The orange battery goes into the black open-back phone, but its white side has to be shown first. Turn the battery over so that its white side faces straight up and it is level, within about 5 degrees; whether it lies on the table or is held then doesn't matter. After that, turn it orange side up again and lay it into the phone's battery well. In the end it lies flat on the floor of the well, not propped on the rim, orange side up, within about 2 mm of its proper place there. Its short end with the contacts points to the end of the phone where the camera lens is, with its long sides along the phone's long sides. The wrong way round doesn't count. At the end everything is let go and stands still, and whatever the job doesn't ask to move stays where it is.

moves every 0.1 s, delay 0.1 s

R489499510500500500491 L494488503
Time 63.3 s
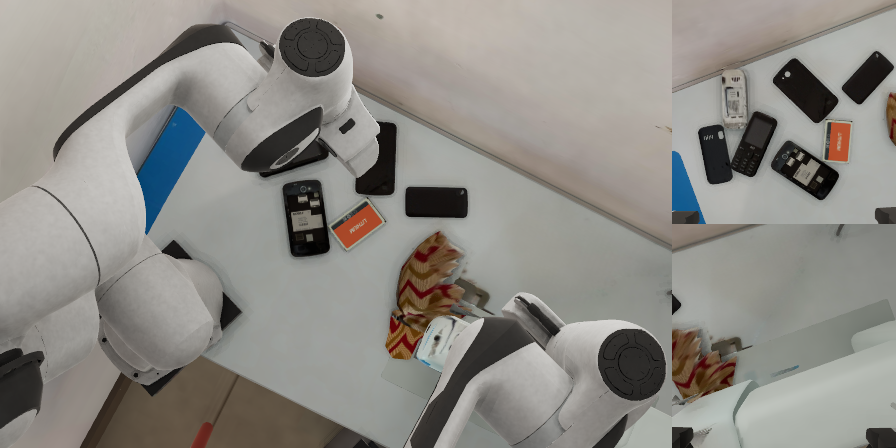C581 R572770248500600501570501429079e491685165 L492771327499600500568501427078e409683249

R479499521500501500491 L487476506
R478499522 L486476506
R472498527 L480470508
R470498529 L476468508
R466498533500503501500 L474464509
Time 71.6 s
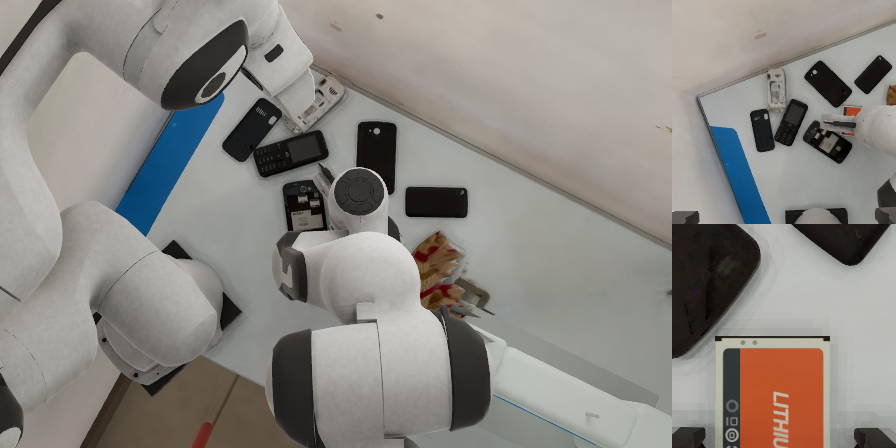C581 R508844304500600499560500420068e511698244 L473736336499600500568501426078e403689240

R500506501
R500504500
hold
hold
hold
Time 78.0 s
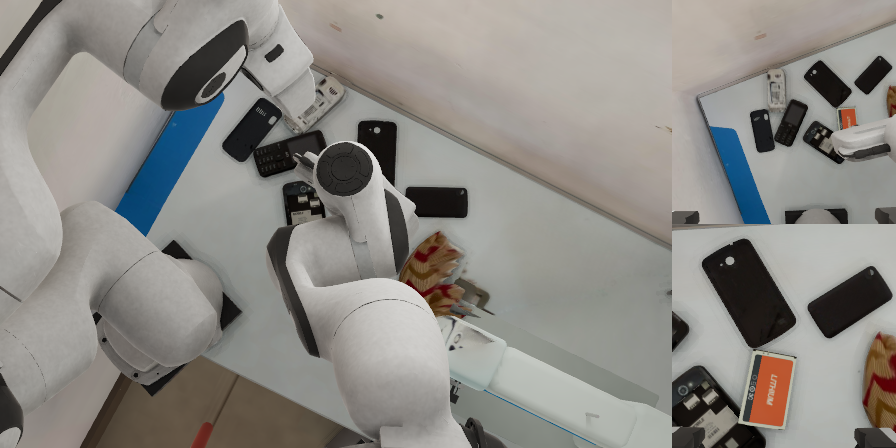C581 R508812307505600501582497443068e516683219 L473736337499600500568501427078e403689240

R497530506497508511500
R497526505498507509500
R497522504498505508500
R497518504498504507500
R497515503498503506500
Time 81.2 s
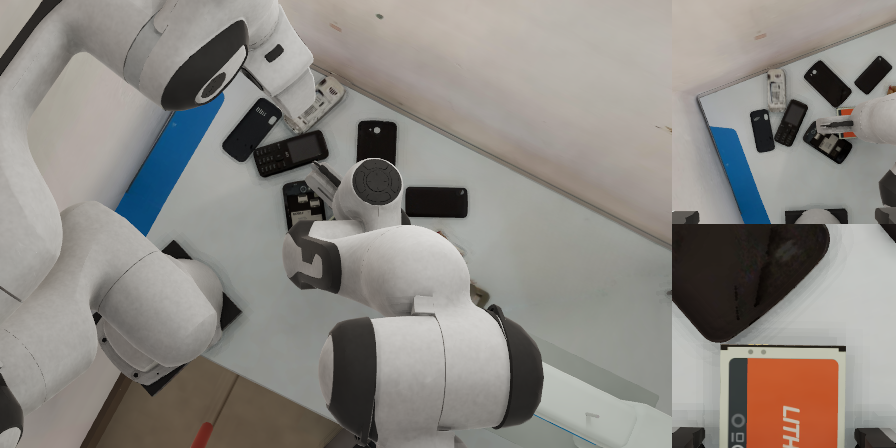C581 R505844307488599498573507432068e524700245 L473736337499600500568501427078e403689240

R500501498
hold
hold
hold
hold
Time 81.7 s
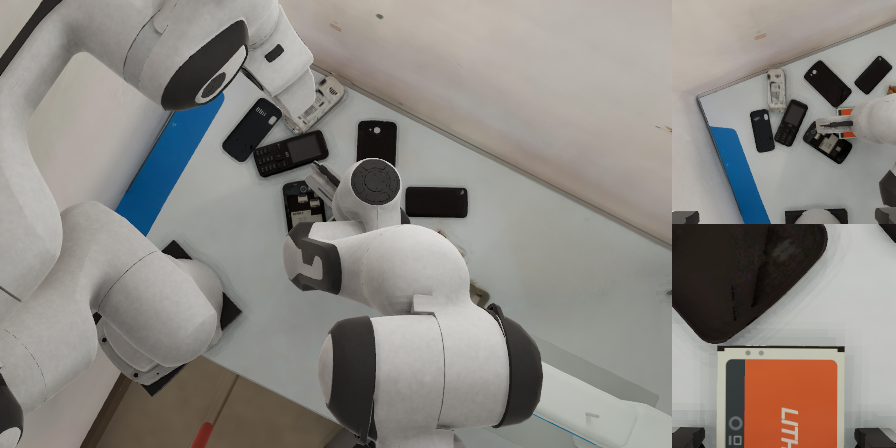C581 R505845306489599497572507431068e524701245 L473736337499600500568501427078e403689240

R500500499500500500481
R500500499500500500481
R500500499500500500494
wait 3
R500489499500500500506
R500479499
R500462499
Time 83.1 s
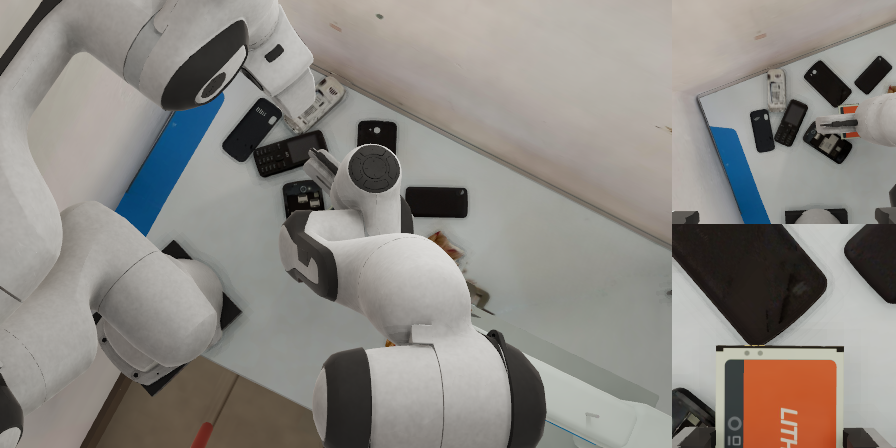C581 R505832309490599499573506432054e523694237 L473736337499600500568501427078e403689240

R500495490
R500495491
R500494494
R501494496
R501495498
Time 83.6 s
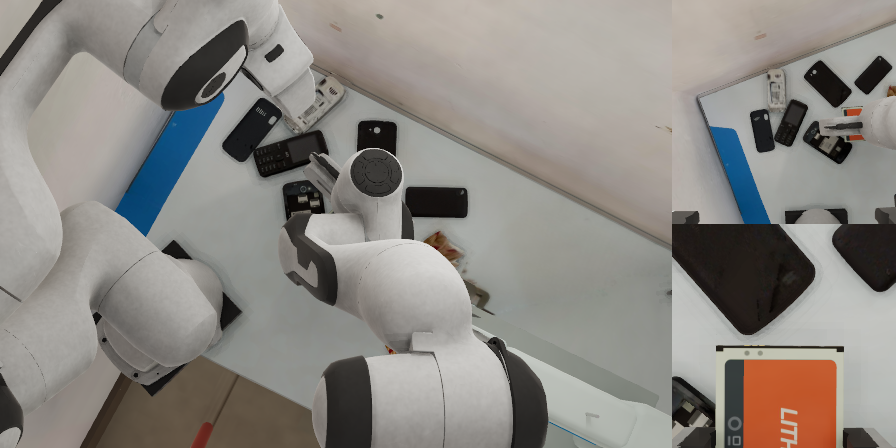C581 R505831306489599497572506431054e522693236 L473736337499600500568501427078e403689240

R500497499
hold
hold
R500502501
R500502501
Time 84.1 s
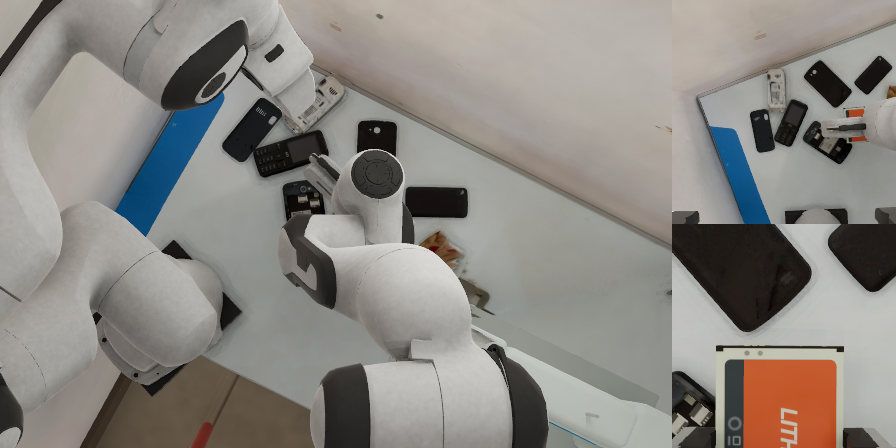C581 R505830306489599497572506431054e522691233 L473736337499600500568501427078e403689240

R500502501
R500502501
R500502501
R500502501
R500502501
R500499502e500500500
R500492502501496499500e499497495
R502481502502492497500e497491486
R504467502503486493500e494484474
R509452501504481488500e490477461
R515439498504476483500e484472448
R523430493504473477500e476470437
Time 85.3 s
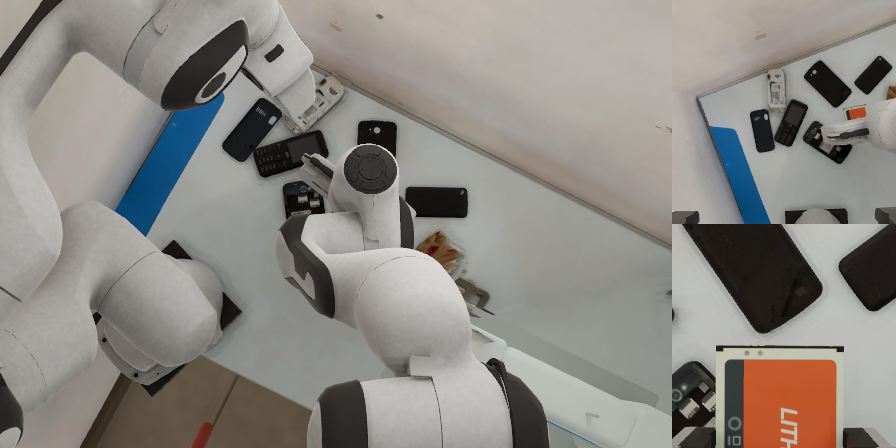C581 R506821307495600499583503445054e520687226 L473736337499600500568501427078e403689240

R532424486504471470500e468471427
R541420480503470463500e459474420
R549415474501470456500e449480414
R559409469499472448500e438489411
R571403464496476439500e426500411
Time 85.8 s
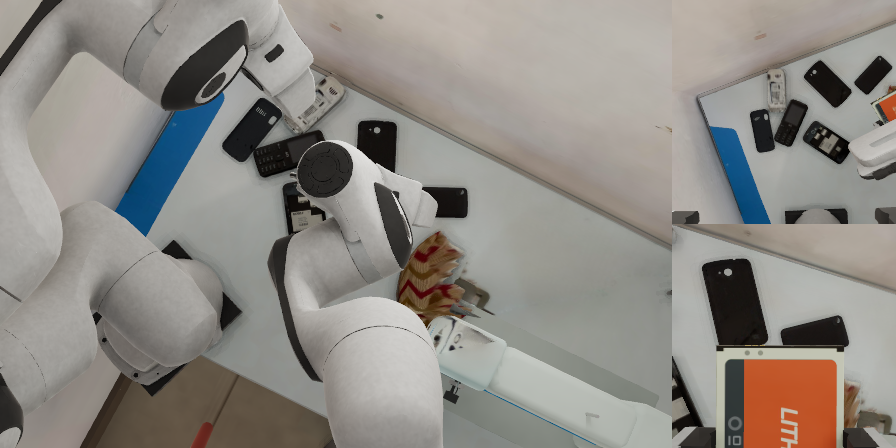C581 R519794304536593505592466479054e508680204 L473736337499600500568501427078e403689240

R576395460494481433500e415512414
R573386456492486427500e408526421
R550415466495491446500e428524442
R542408463493495443500e424535449
R535396460490499437500e420547456
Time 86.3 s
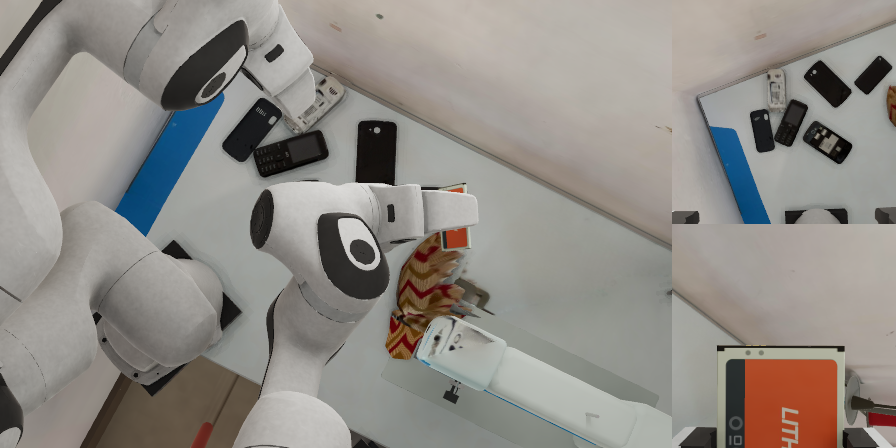C581 R543760292589545509545411500054e483685182 L473736337499600500568501427078e403689240

R528378456487504427500e412560462
R510369453486509422500e407574469
R488370453485513420500e408585479
R466380456485516421500e413594488
R448396462485518424500e423598498
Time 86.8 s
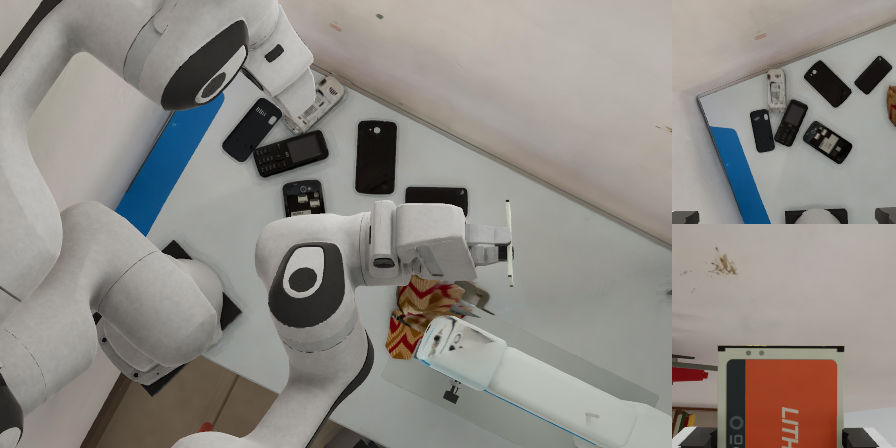C581 R549717277590457497459411520054e458704174 L473736337499600500568501427078e403689240

R435415470485519428500e433599506
R428434479486519433500e445596512
R427452488487517440500e456591515
R431468495488515447500e467582517
R439481500490513456500e476571516
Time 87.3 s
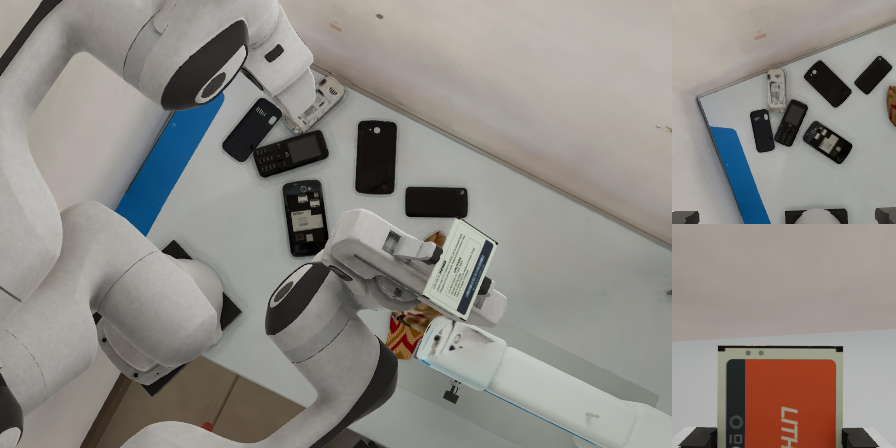C581 R527692269532405494418469548054e439730177 L473736337499600500568501427078e403689240

R450489502492510465500e483558514
R464494503494506475500e489542510
R476496503495502484500e494527505
R484497503497500490500
R489498503497499494500
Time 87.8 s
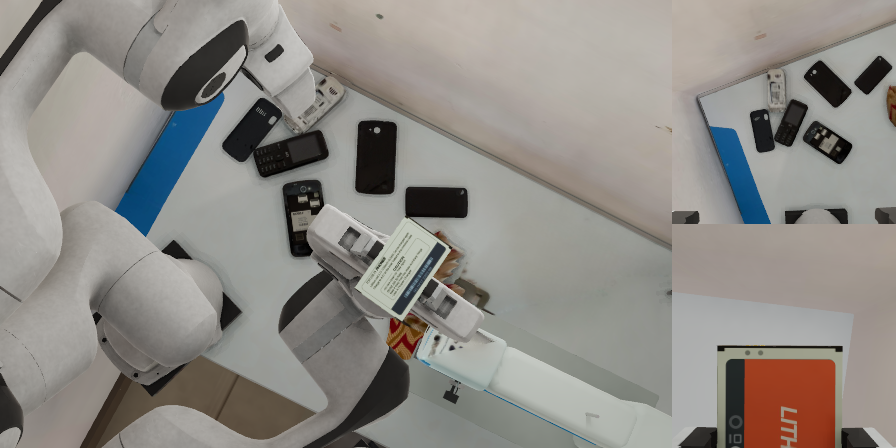C581 R516690269504400497419495558054e434745181 L473736337499600500568501427078e403689240

R491498503498498495500
R492498503497497496500
R492498503498497496500
R494498502498497497500
R496499501499497498500
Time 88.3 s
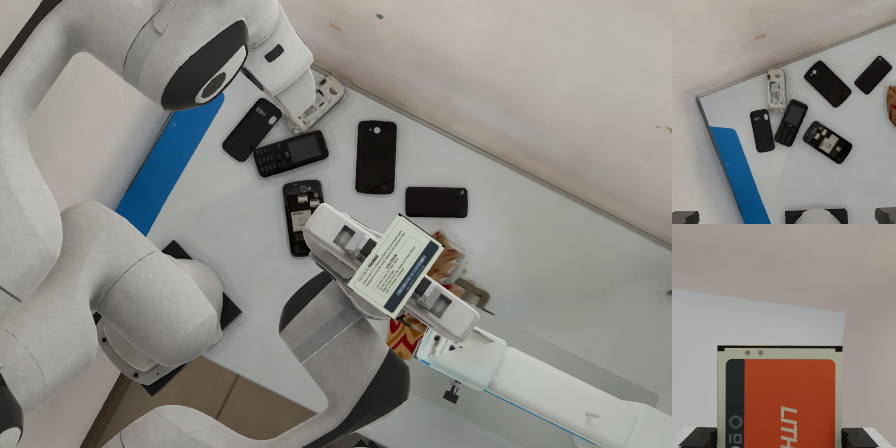C581 R514690270501400499419499558054e434747181 L473736337499600500568501427078e403689240

R498499500
hold
hold
hold
hold
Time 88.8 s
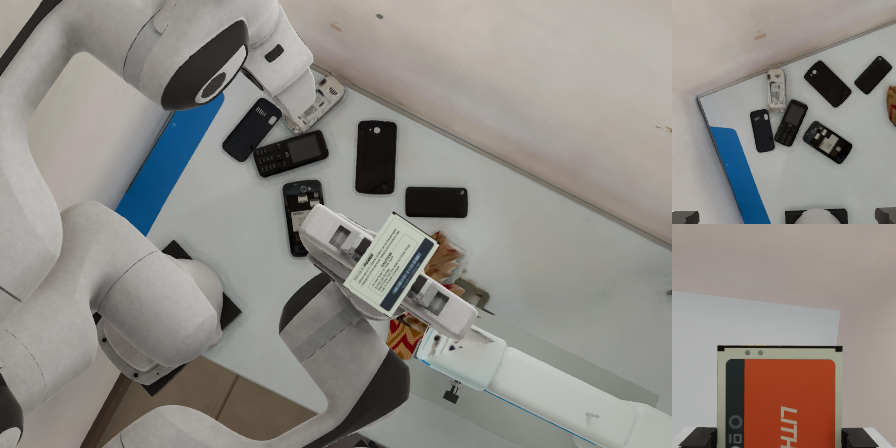C581 R514690270500400500417500556054e434747180 L473736337499600500568501427078e403689240

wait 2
R502499499501500502500e501497498
R507499498502498506500e502490495
R515498497503496513500e505480489
R525500496505493523500e510466482
R537505498507490534500e516450474
R546512503507486544500e524435469
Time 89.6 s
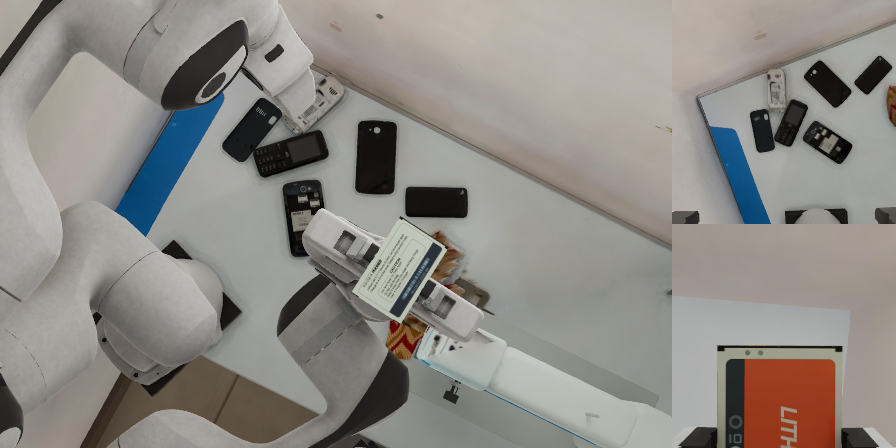C581 R518689268511401496416488552054e436742177 L473736337499600500568501427078e403689240

R552523512507484552500e533422468
R555536522506482560500e544411469
R554553533504481566500e556404474
R547570544502480571500e568399481
R535587553499480574500e580398492
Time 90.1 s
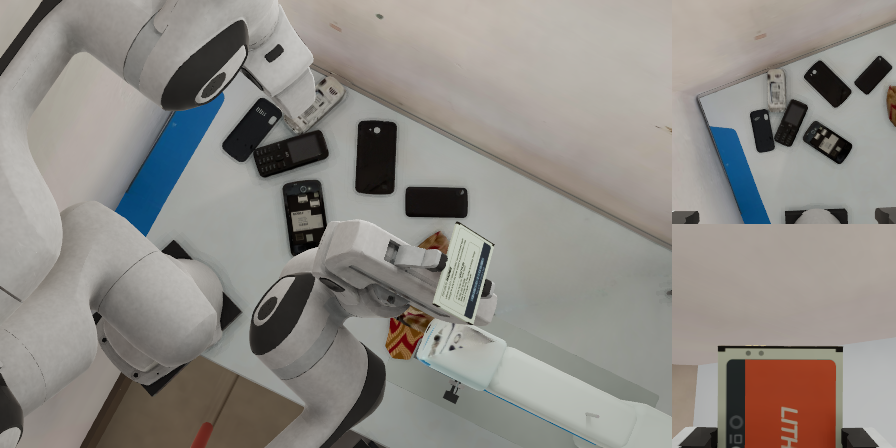C581 R536700271570429498433432530054e448720167 L473736337499600500568501427078e403689240

R519603561496481577500e590401504
R500615566493482578500e597406519
R479623567490483579500e602414536
R478590552491489557500e578438536
R465591550490490556500e577448548
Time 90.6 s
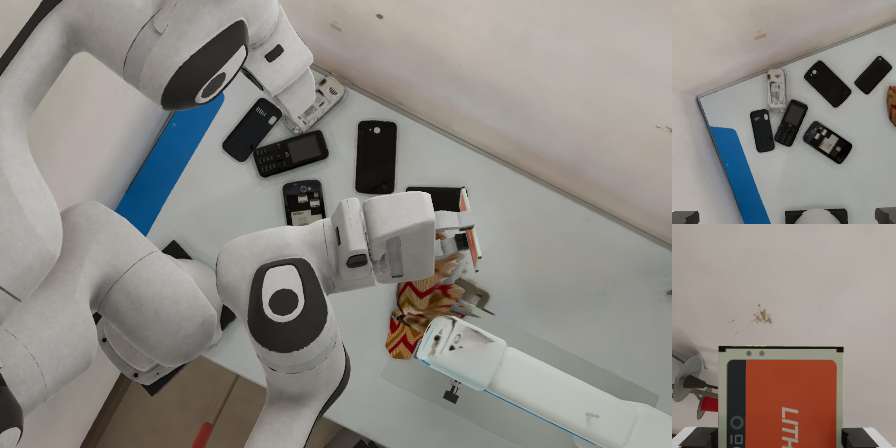C581 R538737288598509520504403524054e474693167 L473736337499600500568501427078e402689240

R451598548489492559500e575457560
R434609548488493565500e578463573
R423612545486496564500e577471588
R442581535488498546500e556482573
R441579532488501543500e549492581
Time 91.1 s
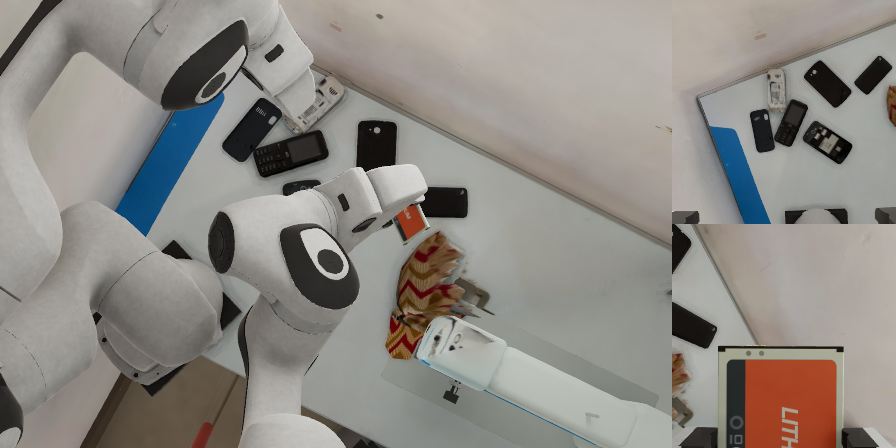C581 R518773299567571522562430536054e497680184 L473736337499600500568501427078e402689240

R439581530488504543500e541501586
R433589527487507544500e536510593
R435593524486510541500e527519598
R443594521487512535500e517527598
R453591519488513529500e509533593
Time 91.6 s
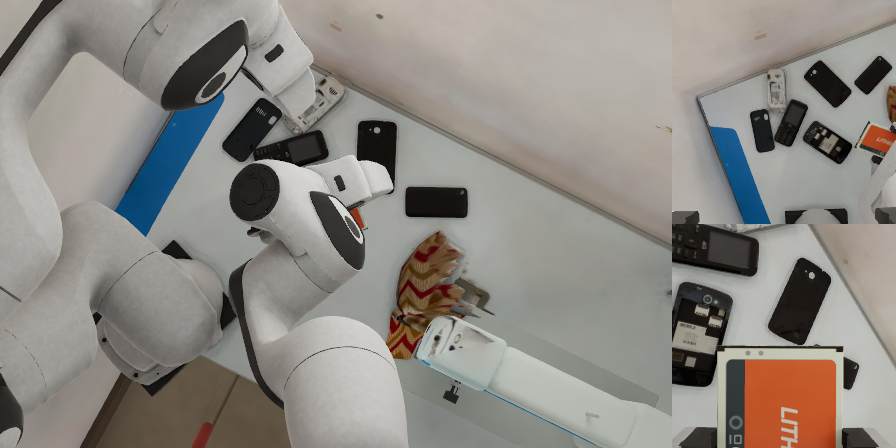C581 R498804303527596504590473534054e509681211 L473736337499600500568501427078e402689240

R462585517490514523500e502537584
R471577515492513518500e496538573
R478568514495512514500e492537561
R484556513497510510500e490533549
R489543513498508507500e490528538
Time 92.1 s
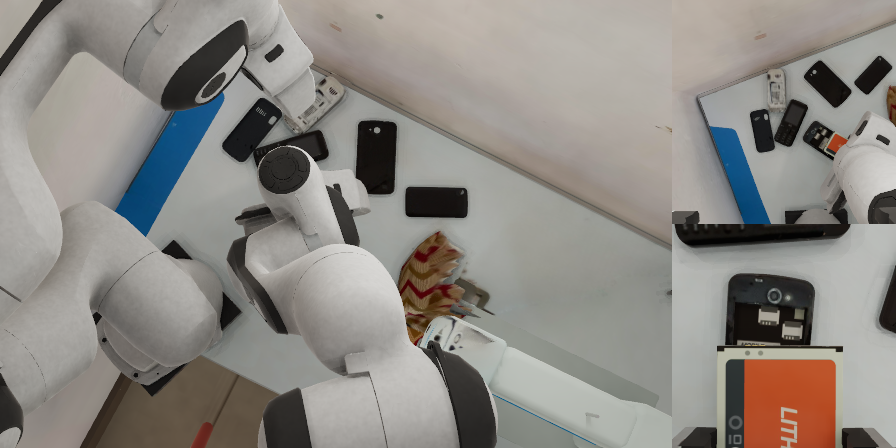C581 R488833302506599489598496518054e510692235 L473736337499600500568501427078e402689240

R492529514500505505500e492521526
R493516516501502504500e495514517
R494507516502501504500
R495503515503500504500
R495502514503500503500
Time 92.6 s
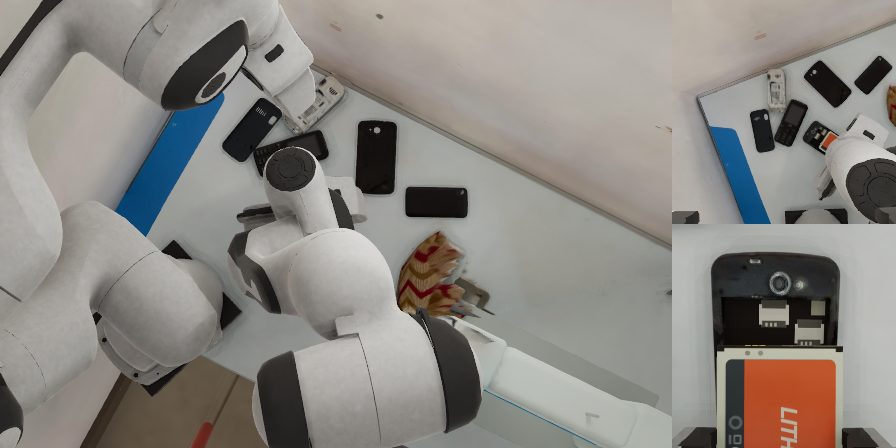C581 R487838302504599487599498515054e508696241 L473736337499600500568501427078e402689240

R496502513503500503500
R496502513502500503500
R496502511502500503500
R497503508
R498503504
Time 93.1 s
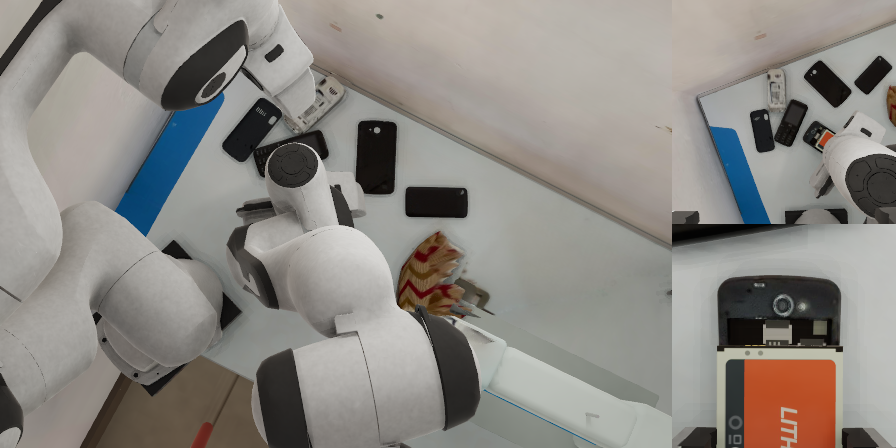C581 R486838305502599489599500515054e508697241 L473736337499600500568501427078e402689240

R499502501
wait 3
R501498499
R501498499
R501498499
R501498499
R501498499
R501498499
R500501501
R500504503
R500504503
R500507503
R499509504
R499511504
R498512504
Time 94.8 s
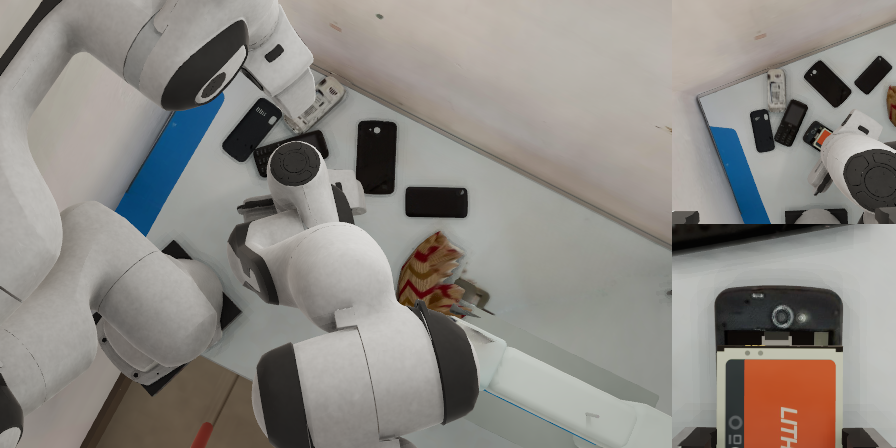C581 R487839306501599489599500515054e508698243 L473736337499600500568501427078e403689240

R498511504
R498510503
R499508503
R499507504
R499506504
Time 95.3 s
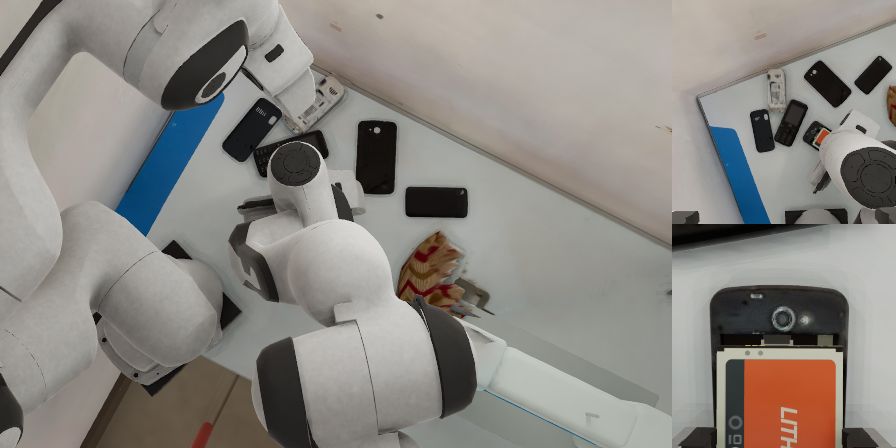C581 R486841306501599489599501515054e507699244 L473736337499600500568501427078e403689240

R499506504
R499505503
R499504502
R500502502
hold
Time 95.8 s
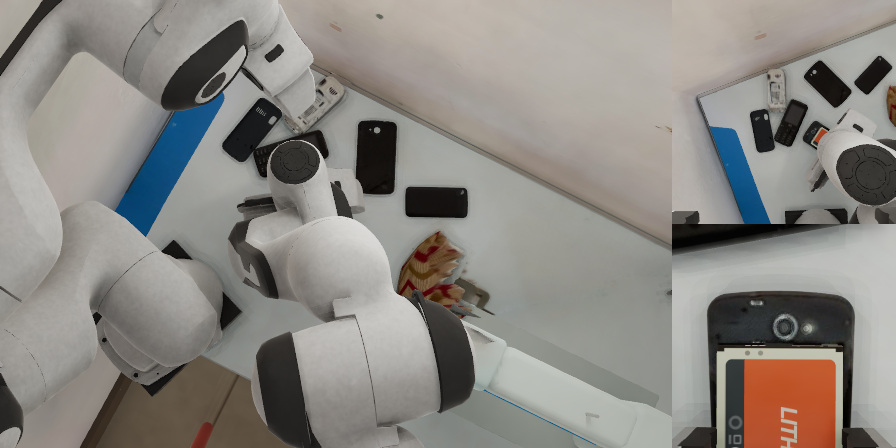C581 R486843307501599489599501515054e507700245 L473736337499600500568501427078e403689240

hold
hold
hold
hold
R500499499500500499516
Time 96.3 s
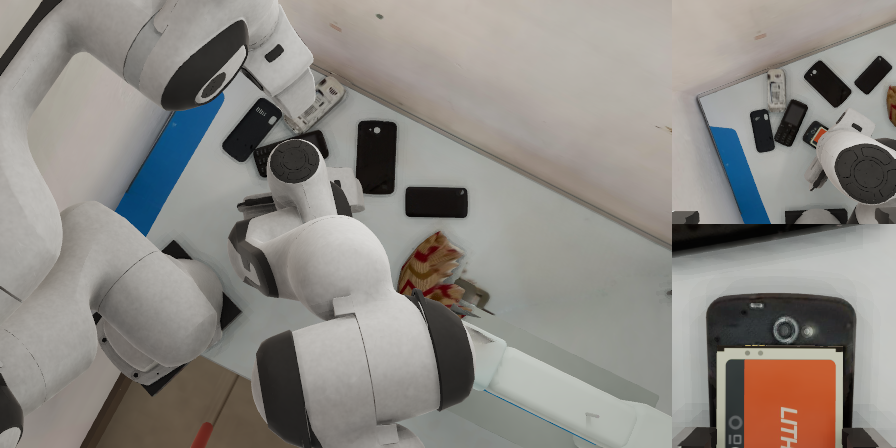C581 R486843307501599489599501515054e507700245 L473736337499600500568501427078e403689240

R500499499500501499516
R500499499500501500511
hold
hold
hold
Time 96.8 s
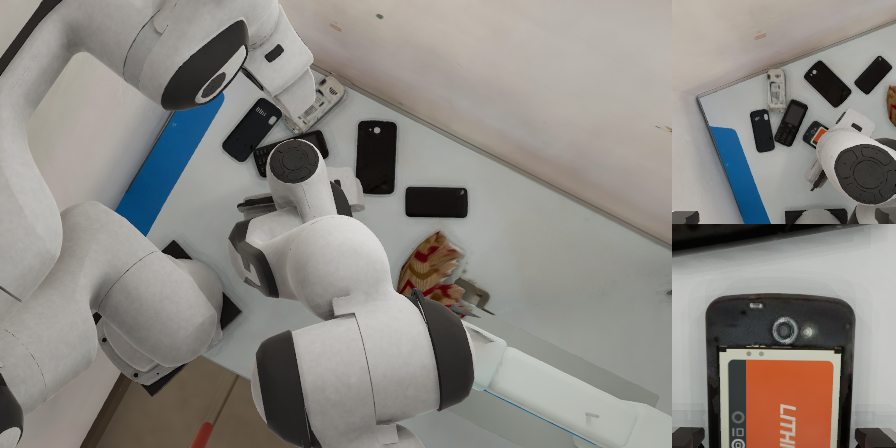C581 R486843307501599489599500515068e507700245 L473736337499600500568501427078e403689240

hold
hold
R500493499
R500487499
R500471499
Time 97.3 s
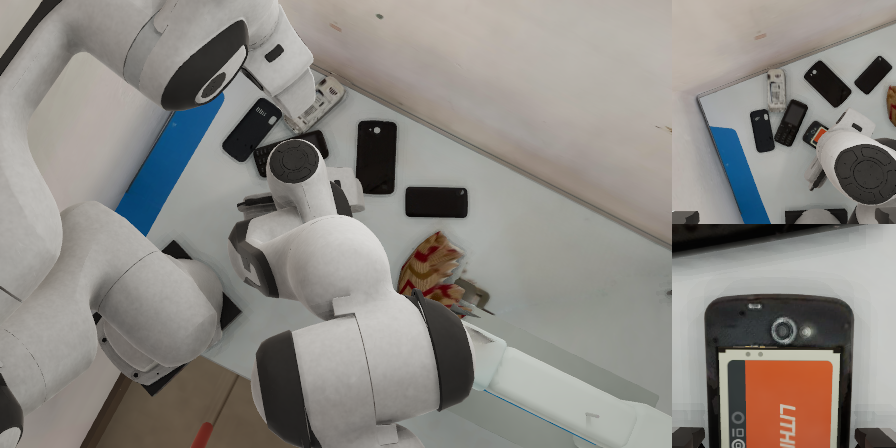C581 R486842308501599490599500515068e507699244 L473736337499600500568501427078e403689240

R500456497
R500443495
R501436492
R502443489
R503453487
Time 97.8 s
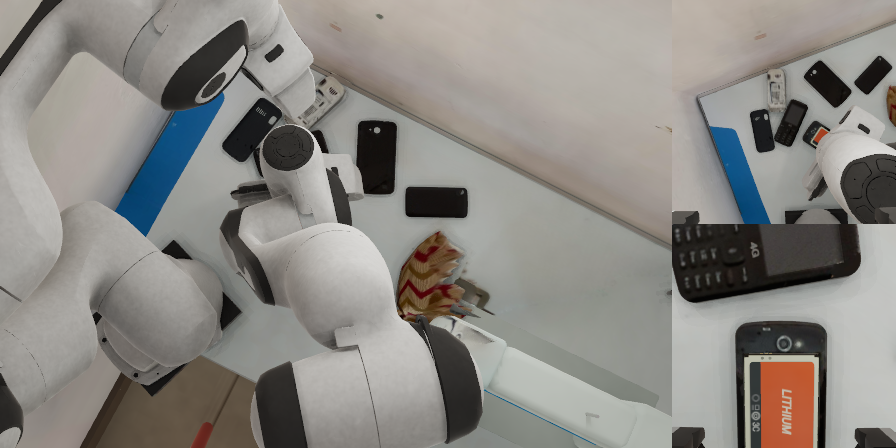C581 R485826311502600492599499514068e508693236 L473736337499600500568501427078e403689240

R503470486497499501500
R502482487497498501500
R502492488497498502500
R501497489497499502500
R501498490497499502500
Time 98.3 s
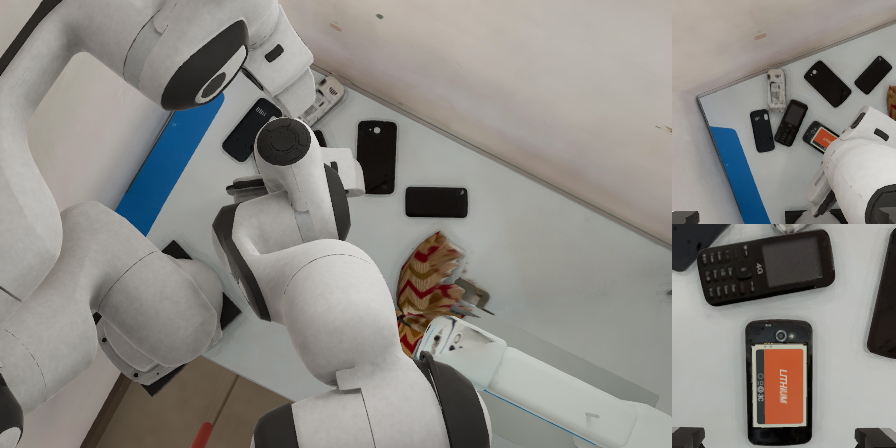C581 R486818310503600492599498514068e508688229 L473736337499600500568501427078e403689240

R501498490497499502500
R501498491497499502500
R501498491497499502500
R501497493497499502500
R501497495
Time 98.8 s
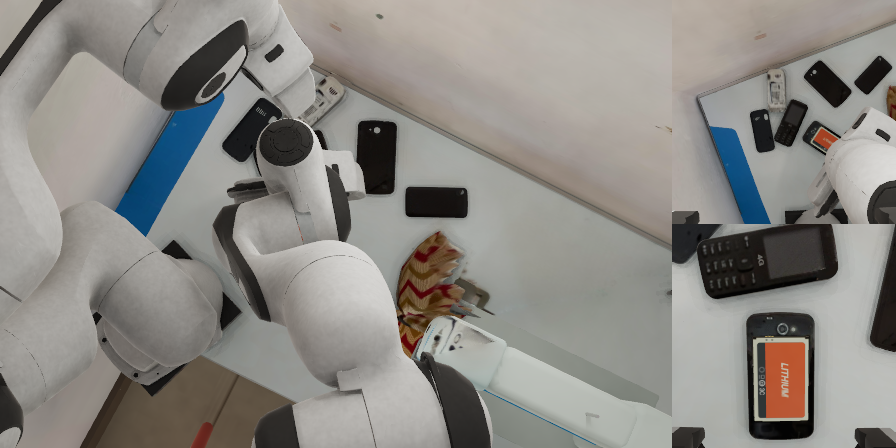C581 R486818308502599490599500514068e509688229 L473736337499600500568501427078e403689240

R501497497
R500499499
hold
hold
hold
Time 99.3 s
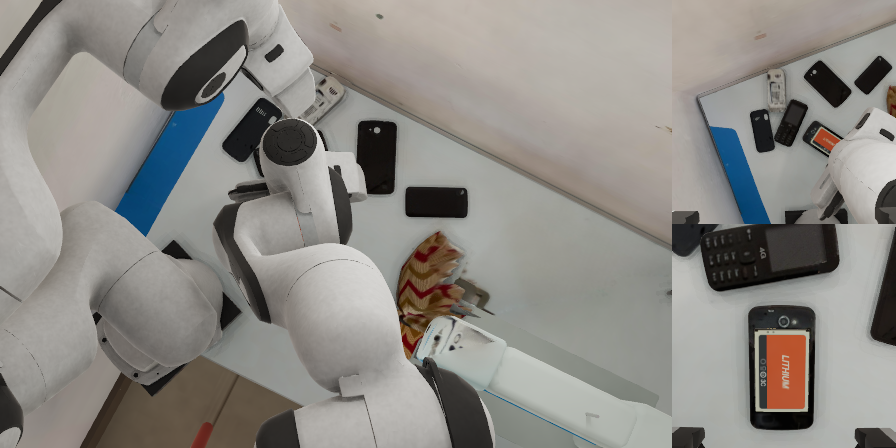C581 R486817307501599489599500515068e509687228 L473736337499600500568501427078e403689240

hold
hold
hold
hold
hold
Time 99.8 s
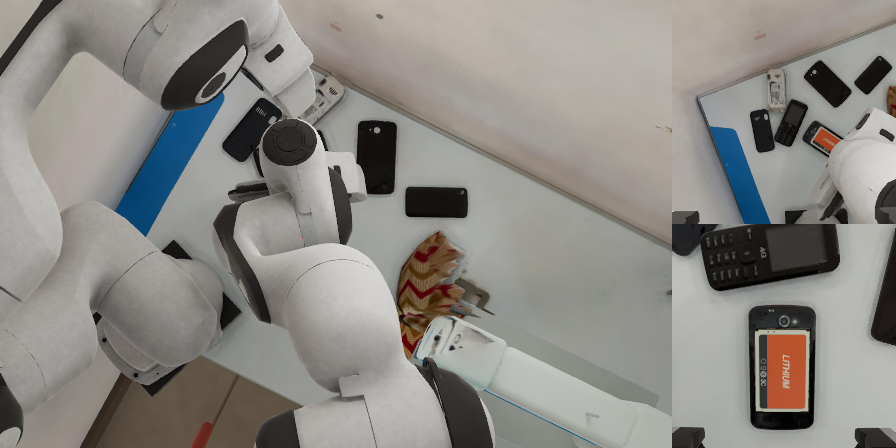C581 R486817307501599489599500515068e509687228 L473736337499600500568501427078e403689240

hold
hold
hold
hold
hold
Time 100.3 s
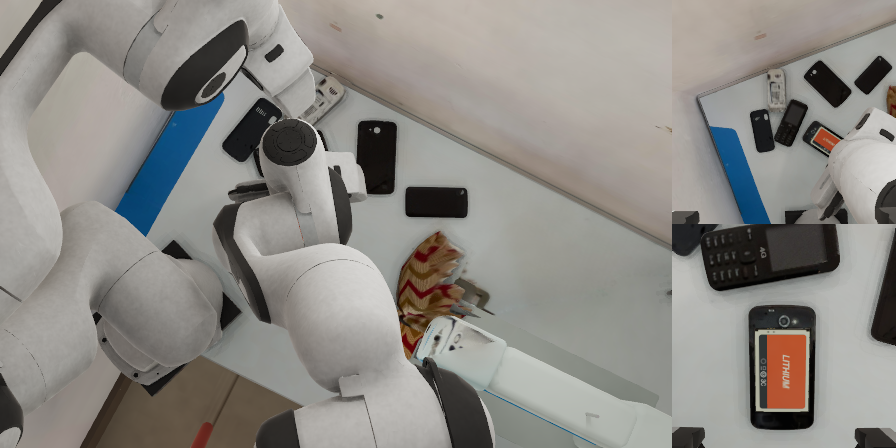C581 R486817307501599489599500514068e509687228 L473736337499600500568501427078e403689240

done
